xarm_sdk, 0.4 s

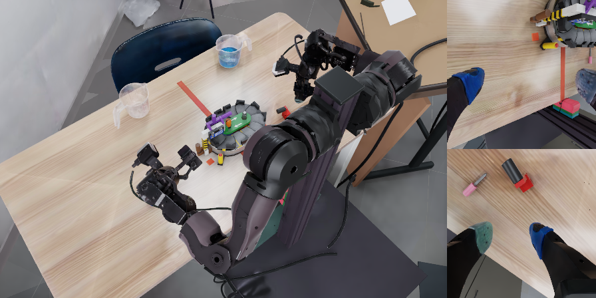R 260 -205 114, 0 15 -99, 69 -71 -11, 37. L 239 241 155, 41 -51 -75, -7 -84 53, 92. Camera -261 462 1105, 43 -31 -85, -59 -81 0
right.set_servo_cartesian([260.5, -205.1, 114.5, -173.7, -6.1, 43.6])
right.set_gripper_position(340)
left.set_servo_cartesian([239.1, 240.8, 155.2, 144.7, -22.5, 10.6])
left.set_gripper_position(846)

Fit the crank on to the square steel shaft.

right.set_servo_cartesian([272.8, -189.5, 103.8, -178.0, 1.9, 59.1])
right.set_gripper_position(326)
left.set_servo_cartesian([239.2, 241.0, 155.4, 144.7, -22.5, 10.5])
left.set_gripper_position(847)
